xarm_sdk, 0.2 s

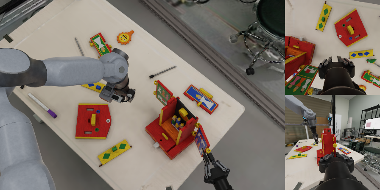R 505 108 109, 39 90 -21, 92 -40 0, 8. L 443 455 60, 13 -3 -99, -32 94 -7, 26. Camera 106 -6 1335, 28 31 -91, 74 -67 0
right.set_servo_cartesian([504.8, 108.0, 108.8, -179.6, -78.0, 66.2])
right.set_gripper_position(75)
left.set_servo_cartesian([443.2, 455.5, 59.8, -176.0, 6.3, -160.7])
left.set_gripper_position(249)

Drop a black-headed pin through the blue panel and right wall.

right.set_servo_cartesian([504.9, 107.8, 109.9, -180.4, -78.0, 67.0])
right.set_gripper_position(0)
left.set_servo_cartesian([488.2, 484.4, 71.2, -179.8, 9.1, -174.2])
left.set_gripper_position(253)
